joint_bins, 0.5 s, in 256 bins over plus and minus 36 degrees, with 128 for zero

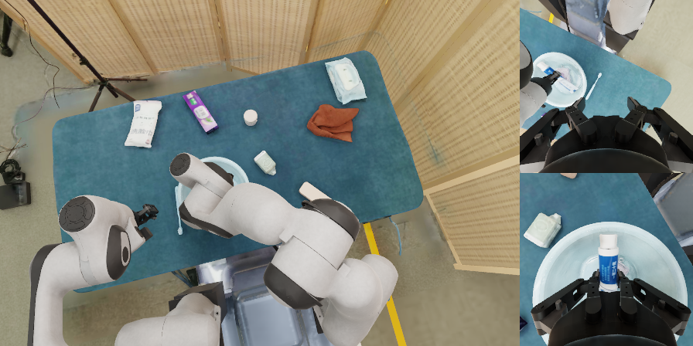R joints 42 23 -1 -121 -6 130 118, 397 76 70, -12 -23 -96, -89 45 1, 30. L joints -5 -46 15 -158 11 113 108, 304 309 294, 1 0 -100, -47 88 0, 85. Camera 169 -19 1227, 23 -4 -97, -19 -98 0

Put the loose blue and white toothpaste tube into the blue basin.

128 129 128 129 128 127 128 179 128 128 128 128 128 128 128 255
